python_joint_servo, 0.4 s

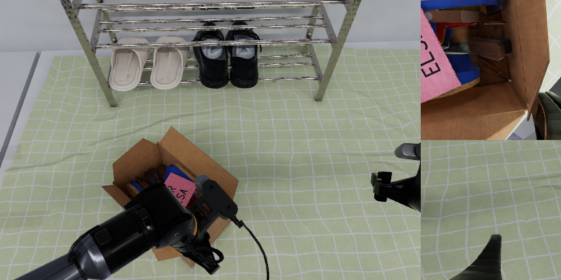R joints -3 54 -43 -4 41 7, 267 -324 210, 65 -9 -76, -13 -99 1, 80. L joints -55 80 -64 0 67 0, 173 71 164, 11 -16 -98, -80 -60 1, 0. Camera 6 50 777, 54 -2 -84, -3 -100 0
right.servo_j([-0.047, 0.936, -0.744, -0.073, 0.720, 0.126])
right.gripper.move(0.080)
left.servo_j([-0.953, 1.399, -1.122, 0.005, 1.161, -0.007])
left.gripper.move(0.000)

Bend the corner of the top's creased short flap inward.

left.servo_j([-0.864, 1.429, -1.127, 0.006, 1.122, -0.010])
